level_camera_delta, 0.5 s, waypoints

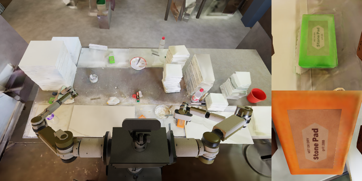R 464 1338 470, 15 98 -16, 93 -19 -30, 84. L -743 1286 681, -70 71 6, 9 1 100, 84. Camera 1368, 2 85 52, 100 -3 0

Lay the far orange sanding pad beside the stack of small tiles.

R500501500500500500433 L503501501500501500500
